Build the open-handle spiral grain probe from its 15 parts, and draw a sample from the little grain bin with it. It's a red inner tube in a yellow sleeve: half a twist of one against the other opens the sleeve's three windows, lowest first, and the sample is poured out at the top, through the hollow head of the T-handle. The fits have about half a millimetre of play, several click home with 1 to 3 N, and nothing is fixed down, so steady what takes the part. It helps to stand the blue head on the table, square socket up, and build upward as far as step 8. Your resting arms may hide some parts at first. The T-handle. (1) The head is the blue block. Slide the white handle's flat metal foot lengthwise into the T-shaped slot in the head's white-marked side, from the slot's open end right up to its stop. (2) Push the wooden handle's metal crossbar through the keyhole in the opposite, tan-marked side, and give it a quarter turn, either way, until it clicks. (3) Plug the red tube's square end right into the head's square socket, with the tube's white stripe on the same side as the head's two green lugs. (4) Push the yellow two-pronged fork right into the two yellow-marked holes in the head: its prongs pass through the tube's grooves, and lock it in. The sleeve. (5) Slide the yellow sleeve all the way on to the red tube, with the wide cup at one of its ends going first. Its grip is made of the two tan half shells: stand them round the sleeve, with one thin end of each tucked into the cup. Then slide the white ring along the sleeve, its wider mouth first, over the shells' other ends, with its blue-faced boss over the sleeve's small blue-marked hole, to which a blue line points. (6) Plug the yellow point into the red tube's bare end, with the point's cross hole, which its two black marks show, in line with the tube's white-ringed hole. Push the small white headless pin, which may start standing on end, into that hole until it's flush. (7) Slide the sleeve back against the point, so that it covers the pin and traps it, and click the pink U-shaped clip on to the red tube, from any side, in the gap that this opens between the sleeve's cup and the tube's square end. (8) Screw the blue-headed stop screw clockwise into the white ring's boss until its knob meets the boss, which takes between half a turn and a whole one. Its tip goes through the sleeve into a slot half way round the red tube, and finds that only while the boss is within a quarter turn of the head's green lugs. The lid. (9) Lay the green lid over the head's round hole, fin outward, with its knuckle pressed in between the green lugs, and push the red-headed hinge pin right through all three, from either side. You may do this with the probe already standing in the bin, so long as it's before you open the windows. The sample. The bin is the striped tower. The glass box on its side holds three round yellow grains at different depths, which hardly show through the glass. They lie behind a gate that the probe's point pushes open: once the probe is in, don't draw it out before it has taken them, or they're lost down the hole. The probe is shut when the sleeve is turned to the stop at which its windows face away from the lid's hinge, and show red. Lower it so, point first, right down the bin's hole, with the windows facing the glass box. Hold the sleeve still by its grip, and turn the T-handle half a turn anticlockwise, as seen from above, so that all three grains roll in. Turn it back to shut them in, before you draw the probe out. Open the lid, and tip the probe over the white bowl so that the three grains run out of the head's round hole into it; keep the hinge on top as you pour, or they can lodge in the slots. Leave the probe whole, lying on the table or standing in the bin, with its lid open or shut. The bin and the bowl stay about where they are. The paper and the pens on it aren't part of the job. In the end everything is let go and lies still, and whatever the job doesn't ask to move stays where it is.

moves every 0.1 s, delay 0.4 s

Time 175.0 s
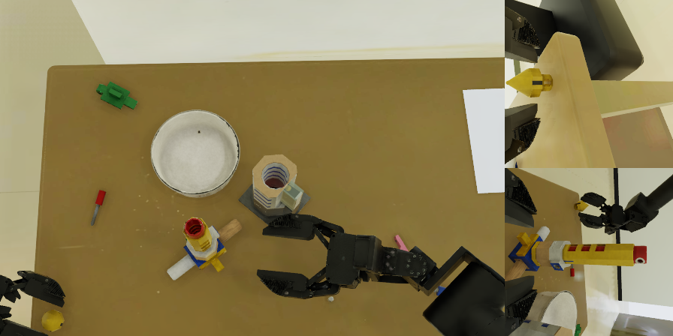C576 R509765281405526514514499599059e614703215 L422790254565570472540500592051e392688224

L500500499500500500466
L500500500500500500466
L500500500500500500466
hold
hold
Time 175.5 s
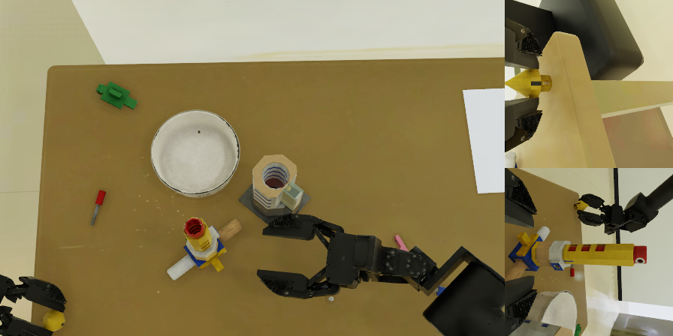C576 R509765281405526514514499599059e614703215 L422790254565571472540500592035e392688224

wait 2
L501485500
L501471502
L504462510
L510460515
L517458523
L520457528
L524456531
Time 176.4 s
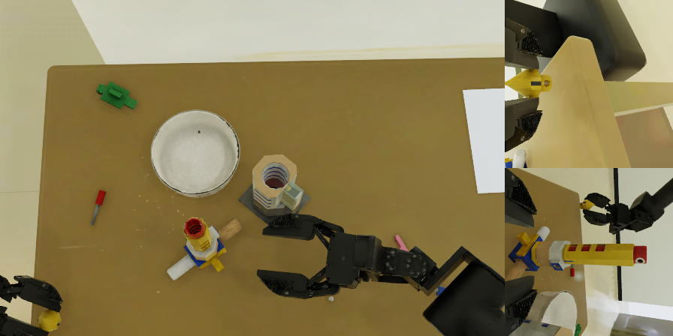C576 R509765281405526514514499599059e614703215 L423783254565571472540501592035e387681221

L526457530
L529458529501497500490
L530458528501494501490
L531459526501489503490
L533460525502486503490
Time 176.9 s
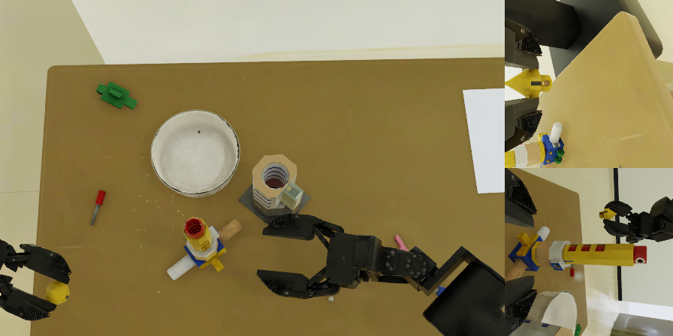C576 R509765281405526514514499599059e614703215 L432762265565571471539501592035e381669217

L533463521502484503490
L534465520501483502490
L534467518501483502490
L534468517501483502490
L534471513501483501490
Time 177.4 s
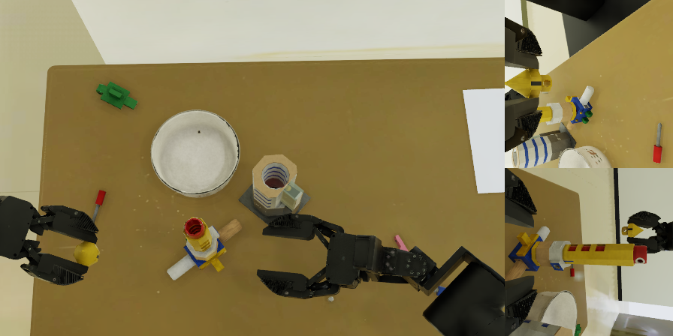C576 R509765281405526514514499599059e614703215 L449743278566574485521502598035e378661215

L535474512501483500490
L534478508501484499490
L533481507502484499490
L531485503501484498490
L530488500501485497490
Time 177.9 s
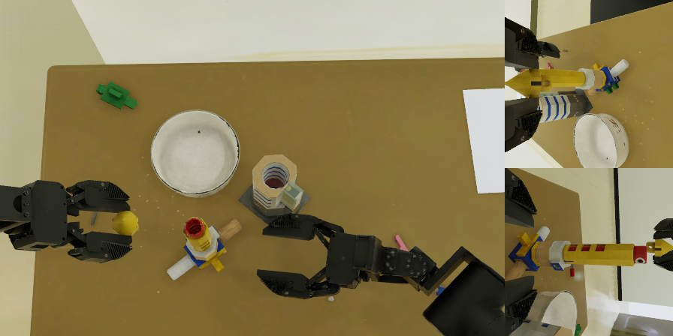C576 R509765281405526514514499599059e614703215 L466728287564576508486501599035e378656215

L518494499500491498490e504510510
L516499496500492498490e504512507
L516501498501488498490
L518501493500491497490
L512503495500495498490
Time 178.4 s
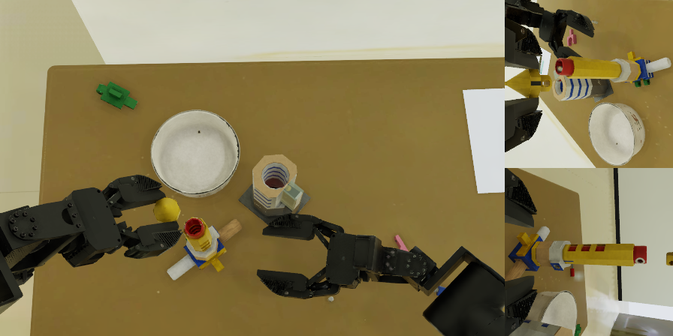C576 R509765281405526514514499599059e614703215 L481721289561574529457500590035e379658221

L508506496500496499490
L507507497500497499490
L507507497499498498490
L504504498
L502504499
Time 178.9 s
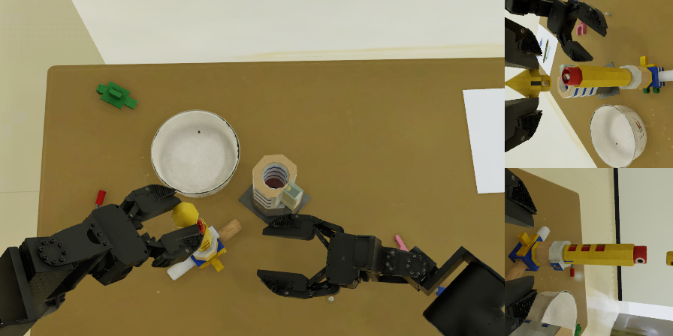C576 R509765281405526514514499599059e614703215 L486722288557572540444499583035e381662223

L501506500
L501507500
L501504500
hold
hold
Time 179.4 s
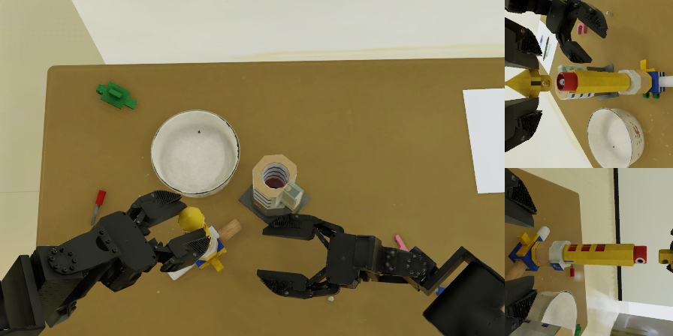C576 R509765281405526514514499599059e614703215 L488725287557572541441500581035e381664224

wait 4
L500502499500499500490
L500504499501498499490
L500505498
L499505497
L499503499
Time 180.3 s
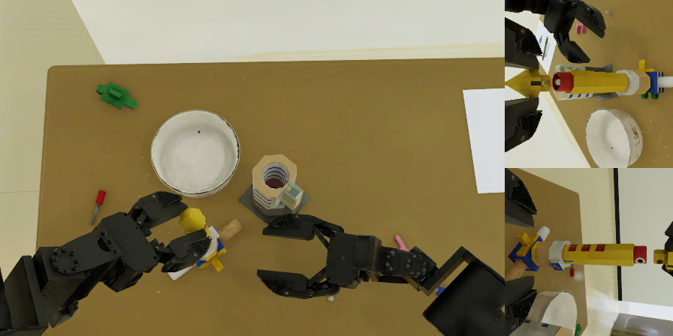C576 R509765281405526514514499599059e614703215 L488726287557571541441501581035e381665223

hold
hold
hold
hold
hold
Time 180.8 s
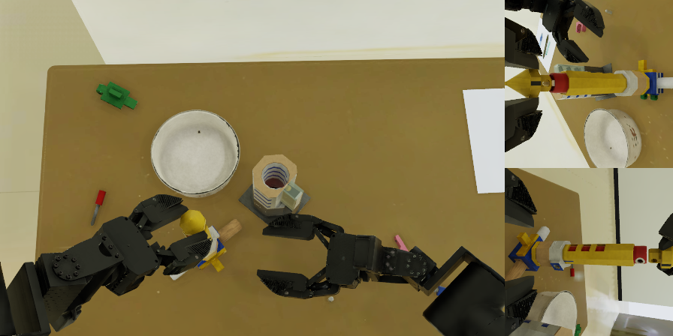C576 R509765281405526514514499599059e614703215 L488728287557571542440501580035e381666222

hold
L500501499
hold
L500502499
L500503500
L500506500
L500507500
L501507499
L501507499
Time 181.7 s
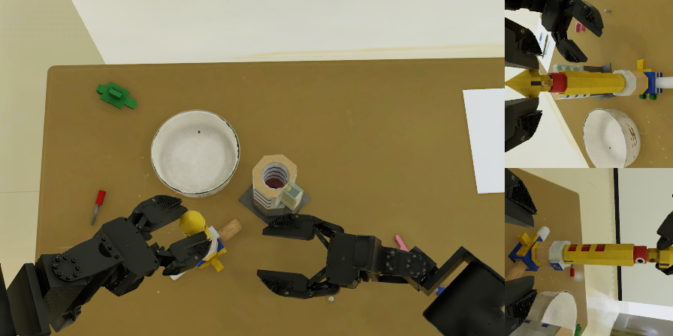C576 R509765281405526514514499599059e614703215 L488729287557571542440500580035e381666222

L501506500
L501505500
L501505500
L500503500
L500502499
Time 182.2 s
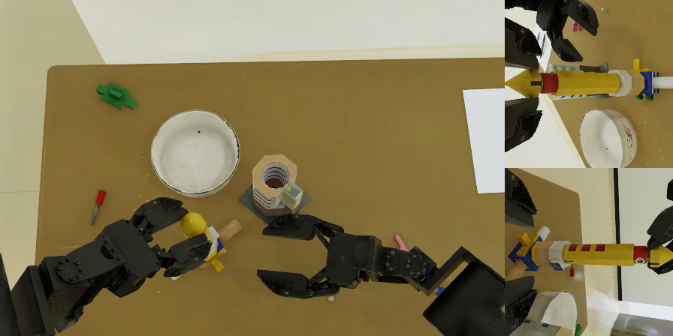C576 R509765281405526514514499599059e614703215 L488732287557571542440500580035e381667221

L499502499
L499503499
L499502499
L499502499
L499503499
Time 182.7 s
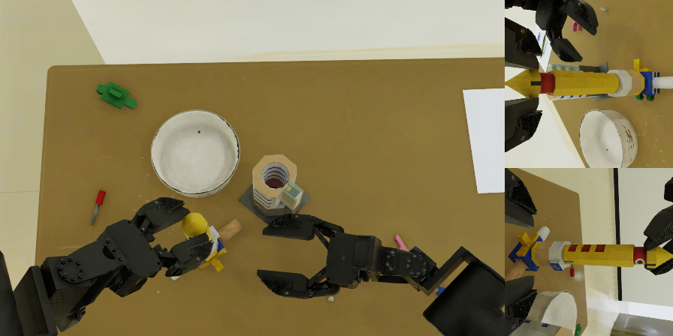C576 R509765281405526514514499599059e614703215 L488733287557570543440500580035e381668221

L499503499
R514505497501498499464 L499502499
R527510493502497497464 L499502499
R525511495501498496471 L499503499
R516507496503495494488 L499503499
R514505496506492491500 L499502499
R512503498507490489500 L499502499
R507502498507488488500 L499503499
R505500499507487489500 L499503499
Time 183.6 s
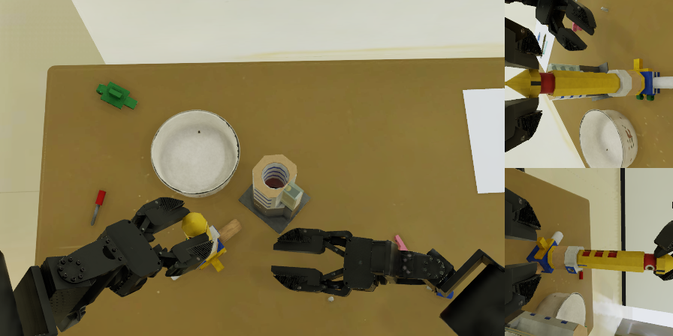C576 R517768278405530510509497600025e617700215 L488733287557570543440500580035e382668221

R505500499507487490500 L499502499
R506501499507487489500 L499502499
R505501499507487490500 L499503499
R505500499506486491500 L499503499
R506501498505486490500 L499502499
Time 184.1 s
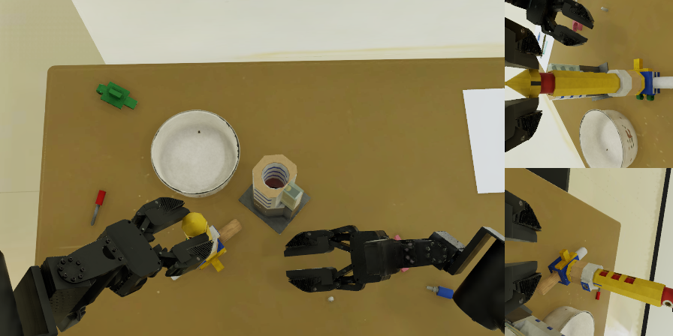C576 R523770277413549496487486598023e621695220 L488733287557570543440500580035e382668221

R506501500506486490500 L499502499
R505501499505485491500 L499503499
R505501499504485492500 L499503499
R504501499504485492500 L499502499
R506502499504484492500 L499502499
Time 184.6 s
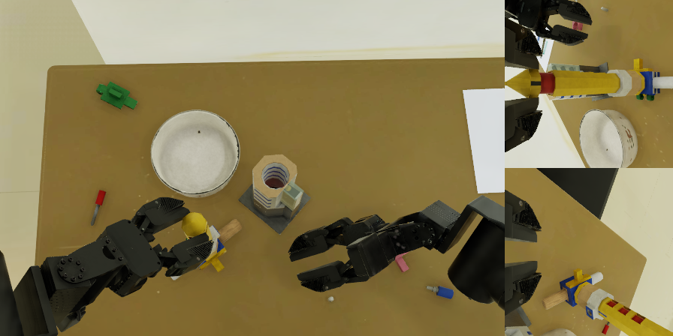C576 R526772275428566481459481589023e622693227 L488733287557570543440500580035e382668221

R505501499503484493500 L499503499
R505502500503484493500 L499503499
R505502500503483493500 L499502499
R505502500501483493500 L499502499
R506502500501484493500 L499502499
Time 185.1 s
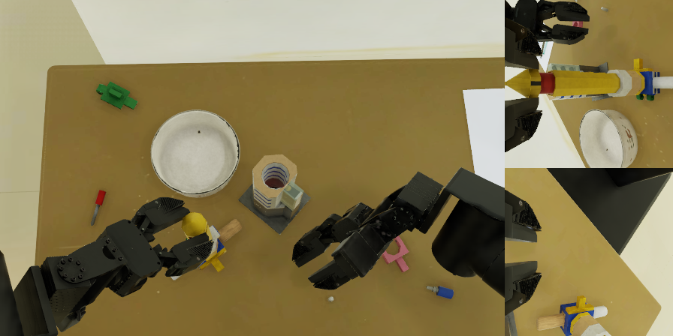C576 R530773273447578468433485573023e618694235 L488733287557570543440500580035e382668221

R508503499501484494500 L499503499
R509503498500484494500 L499503499
R512505498500489495500 L499502499
R513505498500493498500 L499502499
R515505497499495498500 L499502499
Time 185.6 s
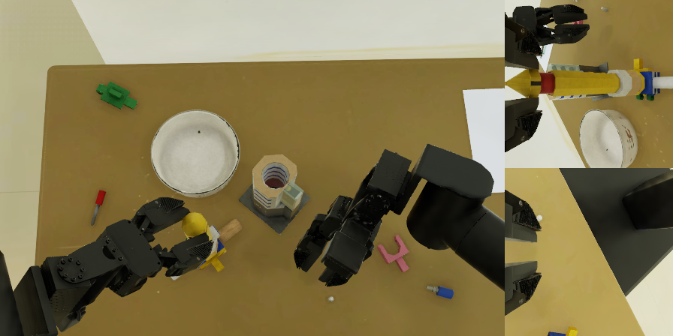C576 R534774272470585457413494548023e612696243 L488733287557570543440500580035e382668221

R512504498500497498500 L499502499
R506502499 L499502499
R505502498e504492505 L499502499
R506503497e505491505 L499502499
R509502498 L499502499
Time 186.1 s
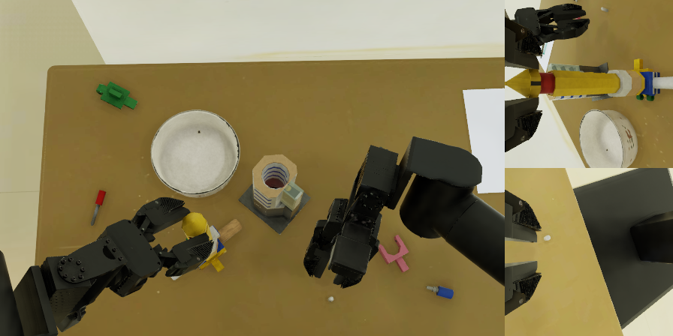C576 R540777271483586452406499533023e609696247 L488733287557570543440500580035e382668221

R506502498 L499502499
R506502498499499500500 L499502499
R505502498 L499502499
R503501499 L499502499
L499502499
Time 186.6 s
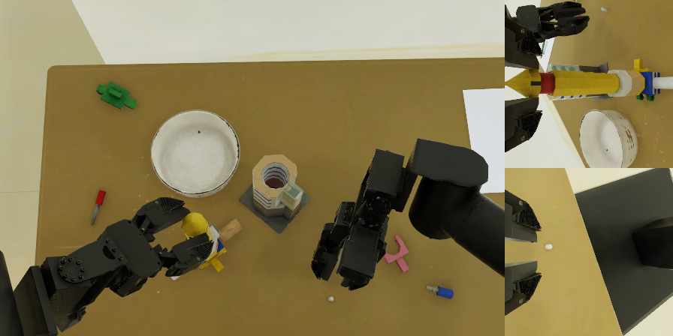C576 R543778270483587453405500533023e611694248 L488733287557570543440500580035e382668221

L499502499
L499502499
L499502499
L499502499
L499502499
L499502499
R499509495 L499502499
R497516491 L499502499
R497514490 L499502499
R497511492 L499502499
R497511494 L499502499
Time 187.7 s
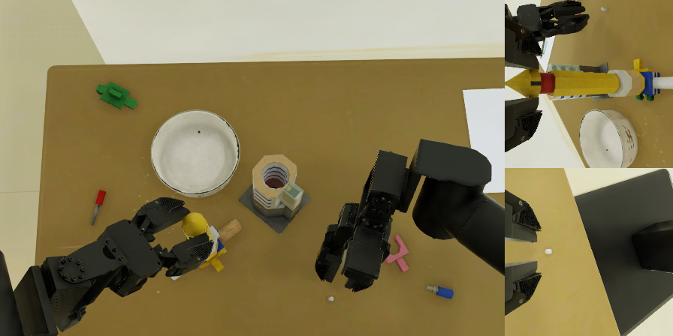C576 R545779269484586452405500532023e611694248 L488733287557570543440500580035e382668221

R497510493 L499502499
R498508494 L499502499
R499505497 L499502499
R498505497 L499502499
R497506496 L499502499
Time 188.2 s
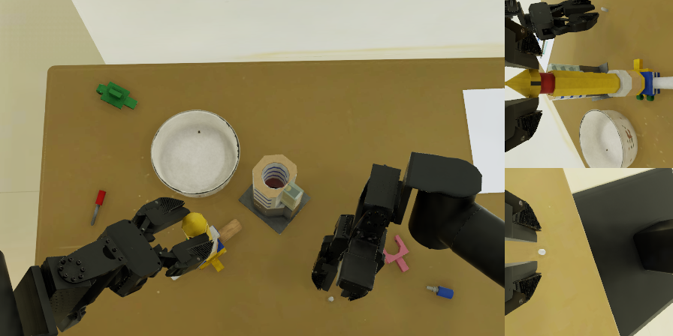C576 R544785266484586452405500532023e610696246 L488733287557570543440500580035e382668221

R497507495 L499502499
R498505497 L499502499
R499503498 L499502499
R499503498 L499502499
R499503498 L499502499
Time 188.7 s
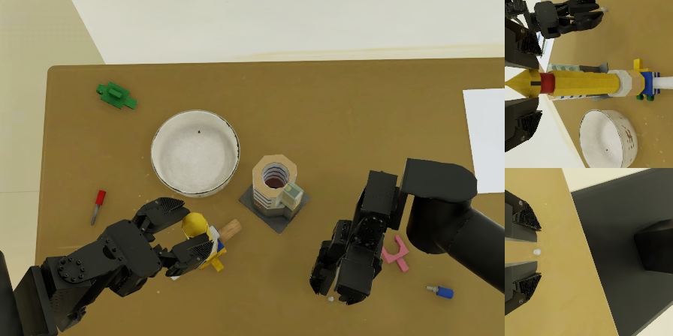C576 R543788264484586452405500532023e609697246 L488733287557570543440500580035e382668221

R498502498 L499502499
R498501499500500500477 L499502499
R499501499500500500477 L499502499
R499500499500500500485 L499502499
R499500499500500500494 L499502499
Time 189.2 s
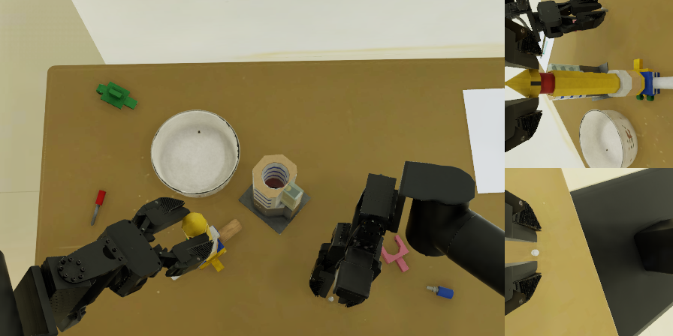C576 R543789263484586452405500532023e609697246 L488733287557570543440500580035e382668221

R499501499500501500494 L499502499
R499501500500501500494 L499502499
L499502499
L499502499
L499502499
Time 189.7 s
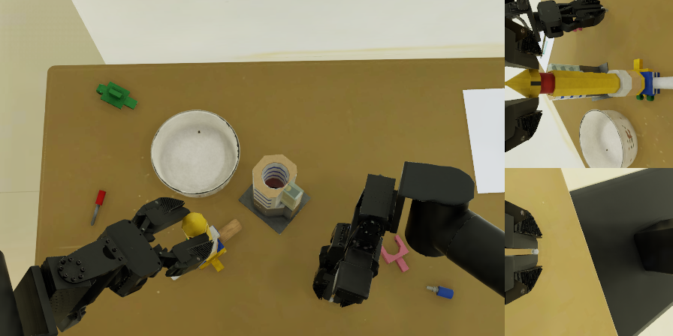C576 R543789263484586452405500532007e609697245 L488733287557570543440500580035e382668221

L499502499
L499502499
L499502499
L499502499
L499502499
R499486500500499500494 L499502499
R499472500 L499502499
R497469503501495505494 L499502499
R495472505502492508494 L499502499
R494478506502489510494 L499502499
R493481507502487512494 L499502499
R492484509503486513494 L499502499
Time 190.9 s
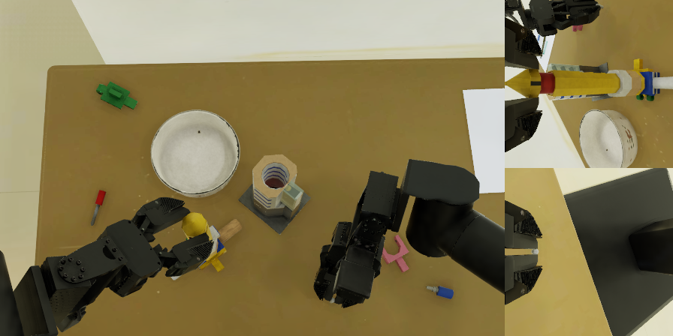C576 R543782263484586451405499531007e611695245 L488733287557570543440500580035e382668221

R492484510503486513494 L499502499
R491484510503487513494 L499502499
R491485511503487513494 L499502499
R491486511503486514494 L499502499
R491486511503486514494 L499502499
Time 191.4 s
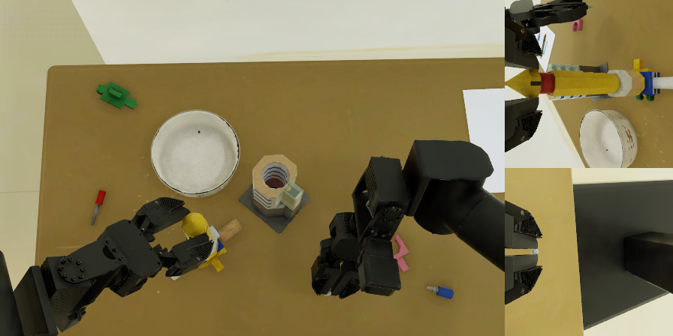C576 R539772265477584450403479509007e610693249 L488733287557570543440500580035e382668221

R491487511504487513494 L499502499
R490487512504488513494 L499502499
R490486513504488514494 L499502499
R490487514505487514494 L499502499
R493484516506485514494e500450535 L499502499
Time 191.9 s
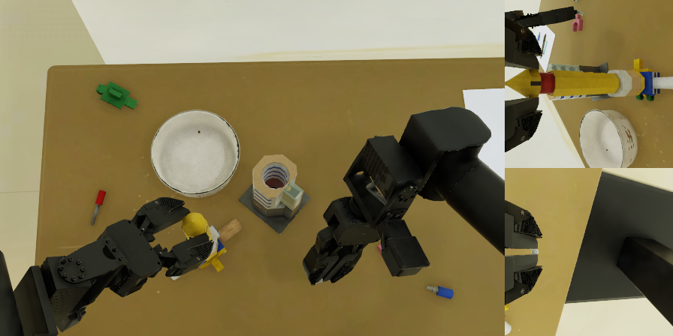C576 R535764270469580448412455483007e603692257 L488733287557570543440500580035e382668221

R493482516507483516494e500454529 L499502499
R492479518508481519494e501464521 L499502499
R491478519509479521494e502470515 L499502499
R488476520509478522494e505471512 L499502499
R486474520510478523494e506470511 L499502499
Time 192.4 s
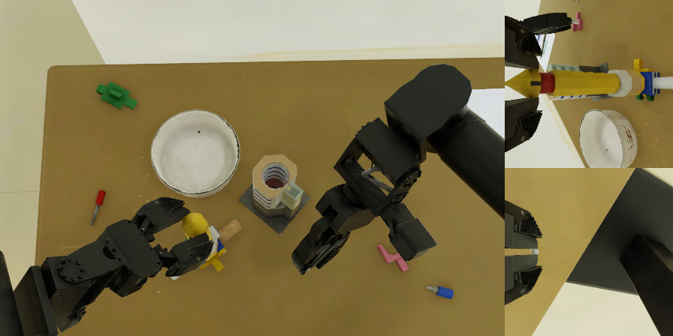C576 R529760274462577448427441466007e599684267 L488733287557570543440500580035e382668221

R485474518511477523494e507472508 L499502499
R486476514510478521494e507476506 L499502499
R487481508509481518494e506484503 L499502499
R489488507508486514494 L499502499
R490491507507489513494 L499502499
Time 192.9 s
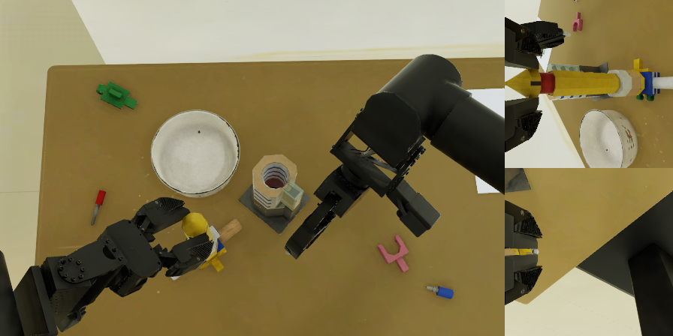C576 R524754281454573449453431444007e600674272 L488733287557570543440500580035e382668221

R489491508507489514494 L499502499
R489492507508490514494 L499502499
R488491507508490514494 L499502499
R488492506508490514494 L499502499
R487493507508491514494 L499502499
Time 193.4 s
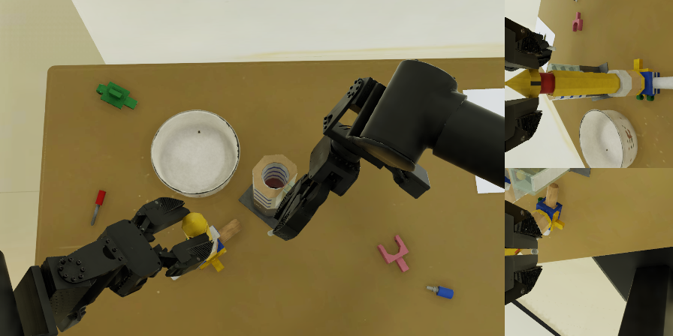C576 R517746287448567446493434425007e603668273 L488733287557570543440500580035e382668221

R487493506508491514494 L499502499
R487492507509491514494 L499502499
R486492505509491514494 L499502499
R485492504509491514494 L499502499
R485493503510492514494 L499502499
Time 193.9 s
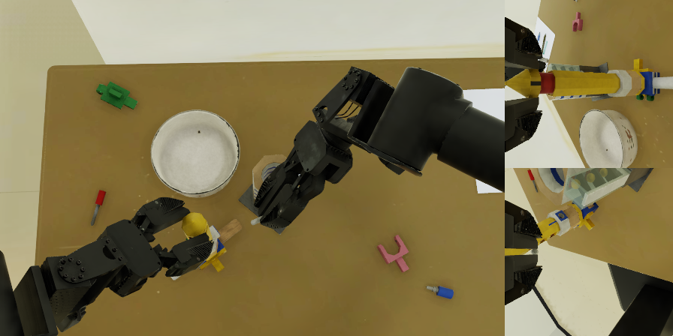C576 R511742291442561446524449417007e604670271 L488733287557570543440500580035e382668221

R485493503510492514494 L499502499
R485493501510492514494 L499502499
R486493501509493513494 L499502499
R491496501505496508494 L499502499
R492498499503498505494 L499502499
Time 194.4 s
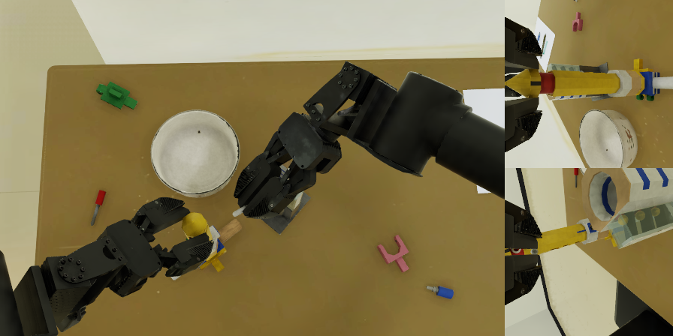C576 R504738293436555447548475416007e603674271 L488733287557570543440500580035e382668221

R492498498503498504494 L499502499
R492498497503498504494 L499502499
R492498498503498504494 L499502499
R495499499502499502494 L499502499
R495499498 L499502499
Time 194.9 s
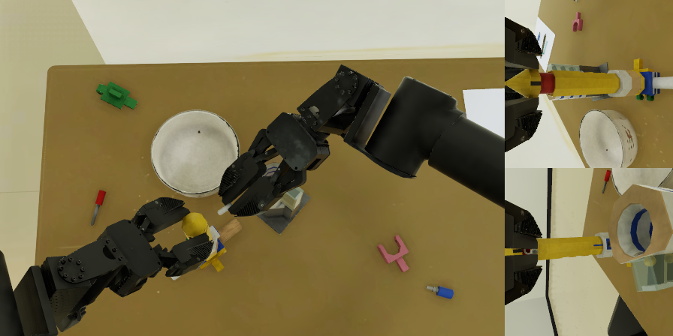C576 R499735293432551447558493419007e601677270 L488733287557570543440500580035e382668221

R494499497501500501494 L499502499
R494499496 L499502499
R496499497 L499502499
R498499498 L499502499
L499502499
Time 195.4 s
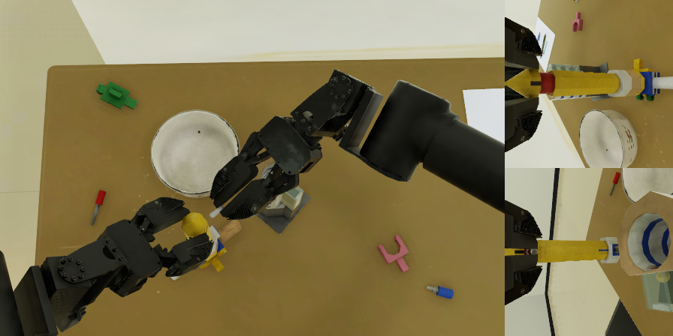C576 R496735292431550448560499420007e600678270 L488733287557570543440500580035e382668221

L499502499
L499502499
L499502499
L499502499
L499502499
R499500500 L499502499
R498500499499499501494 L499502499
R498500498 L499502499
R498500499 L499502499
R499499500 L499502499
R498499499 L499502499
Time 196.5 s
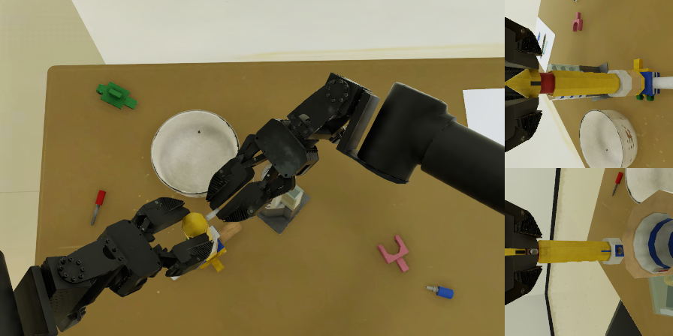C576 R494735291431550447560499420007e600678270 L488733287557570543440500580035e382668221

L499502499
L499502499
L499502499
L499502499
L499502499
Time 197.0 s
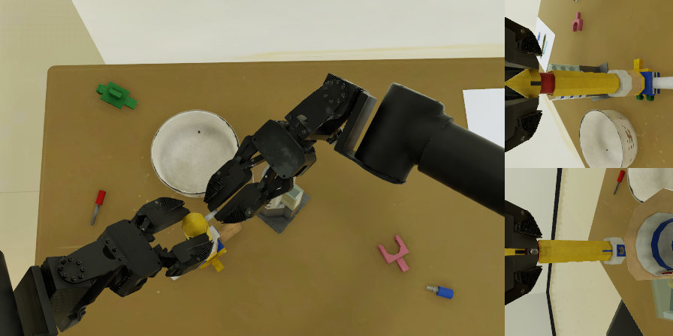C576 R494735291431549447561499421007e599679270 L488733287557570543440500580035e382668221

L499502499
L499502499
L499502499
L499502499
L499502499
R499500499 L499502499
R498500498 L499502499
R497500497 L499502499
R496500496 L499502499
R495501496 L499502499
R494501495 L499502499
R496501497 L499502499
L499502499
L499502499
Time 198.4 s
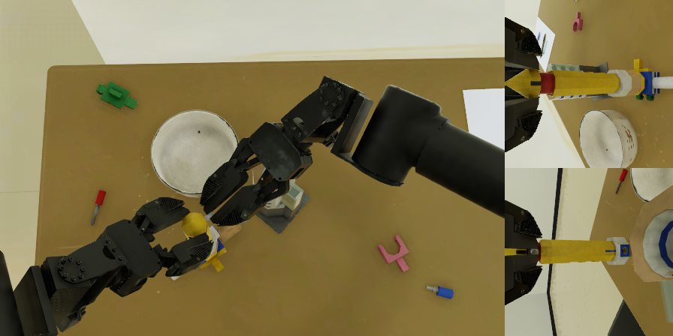C576 R492734290431549447561499421007e599679270 L488733287557570543440500580035e382668221

L499502499
L499502499
L499502499
L499502499
L500502498
R500500500 L500502498
L499502498
L500502498
L500502498
R500500500500500500514 L500501499
R500500500500500500506 L500500500500500500490
L500500500500499500514
L500500500500499500513
L501500499500500500511
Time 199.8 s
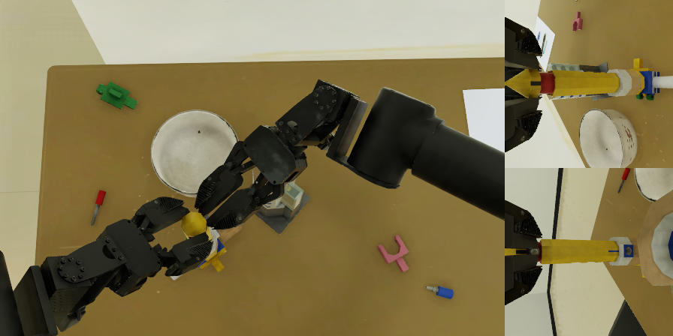C576 R490734288431549447561500421008e599679271 L488733287557570543440500580035e382668221

L501499500500500500505
hold
hold
L501498501
L501498501
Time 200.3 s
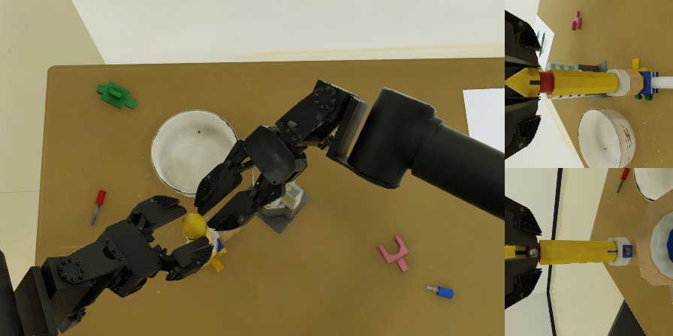C576 R490735289431549447561499421013e599679271 L488733287556571543439500579046e381667221

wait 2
R508494507500501500500 L493491494
R516488513500503500500 L485484487
R516489513502508501540 L483475488
R510493507502511502540 L486470490
R505497499501513502539 L491465496
R502500496502515502521 L495464500
R501500493501510502511 L498473503
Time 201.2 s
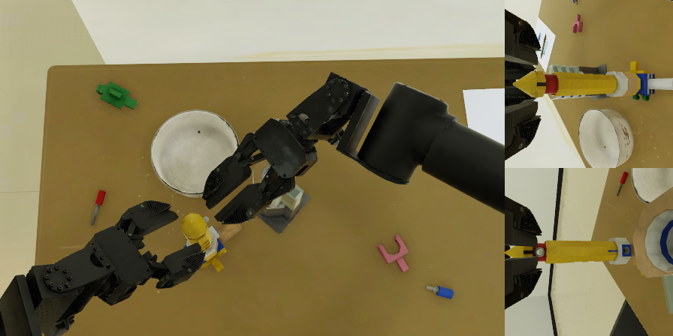C576 R494732292429549450558500418018e602677269 L485728283557571542439501579046e379663217

R501500492501511502500 L499480504
R499500494502516503500 L500482502
R501502490501517504500 L500488502
R499502488500516504500 L499496502
R499503488500516504500
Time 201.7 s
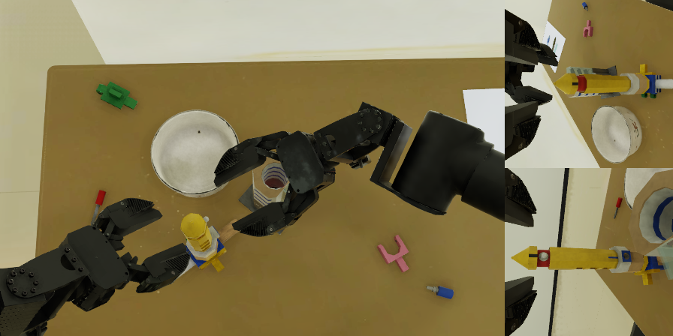C576 R496730292417547470537505407061e614675261 L482713282557571543439501579046e377655213

R499503488501516505500
R499503486501516505500
R499504486500516505500
R498503486500516506500
R498504486500516507500
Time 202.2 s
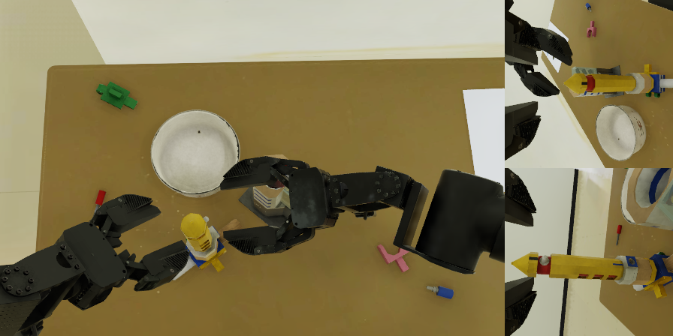C576 R495731290409541500505510401061e623674250 L482710282557570543439501579046e377654214

R498504486500516507500
R498505486500516507500
R497504485500515507500e496522483
R497505486500515508500e494525482
R498503489500516509500
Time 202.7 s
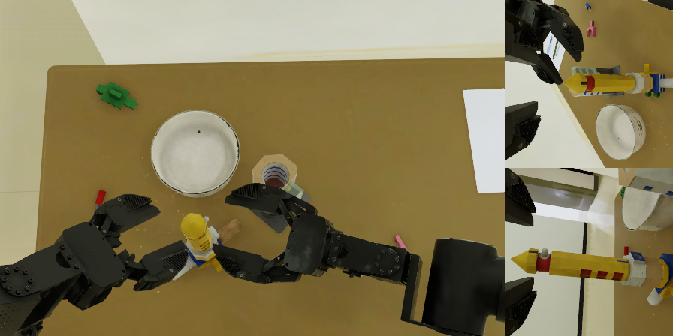C576 R494732287410530530472512405061e626678241 L482710282557570543439500579046e377654213

R499505490500515508500
R499506492500509504500
R499505493500509504500
R500503495502513507500
R499504492500508505500
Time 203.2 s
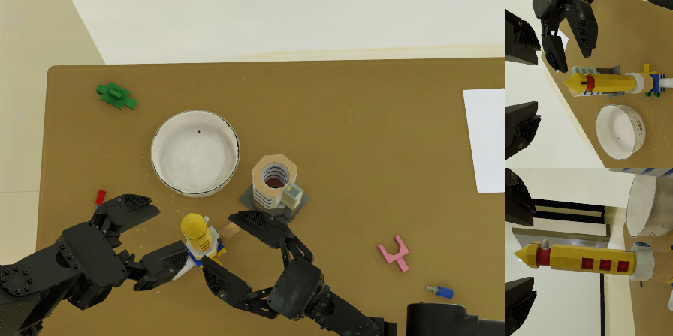C576 R493732282419516557444508418061e623688234 L482710282557570543439500579046e377654213

R500506494500508504500
R501502497502513507500
R498504494501510506500
R500506495500506504500
R501503499500503502500
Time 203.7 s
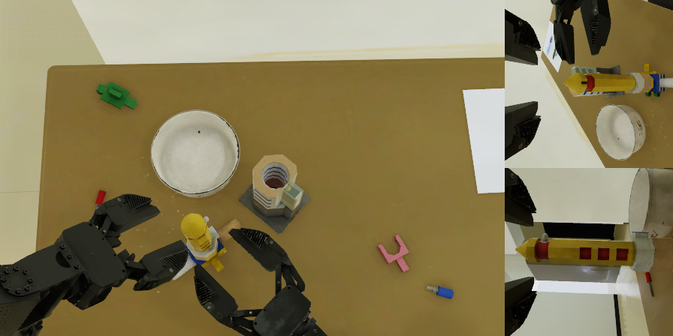C576 R492733279430507571429504430061e617698229 L482710282557570543439500579046e377654213

R500502500
hold
hold
hold
R494501508
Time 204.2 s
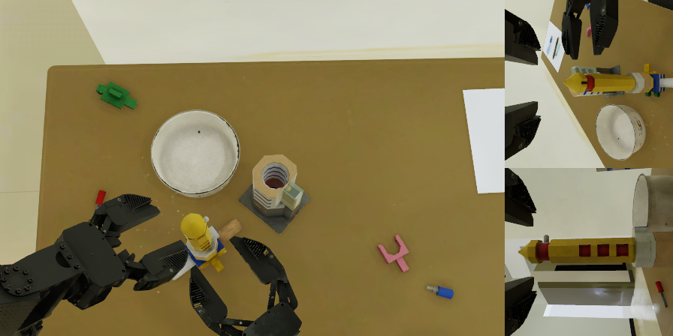C576 R492734278439501579421499439061e610705225 L482710282557570543439500579046e377654213

R488501514
R490499512
R492499510501500499500
R492501510
R492499510
R496500506e495500511
R496500505e495500511
